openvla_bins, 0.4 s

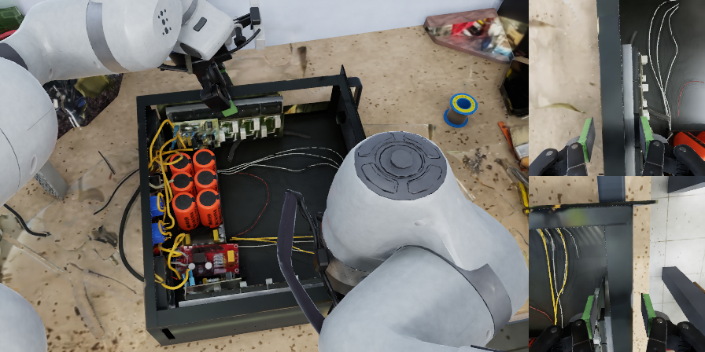R 97 160 668, -1 50 87, 15 86 -49, 54. L -62 -137 831, 33 42 85, 15 86 -49, 53. Camera 771, 0 -49 -87

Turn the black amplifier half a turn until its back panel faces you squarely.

128 128 127 127 132 124 157 129 128 128 128 128 128 157
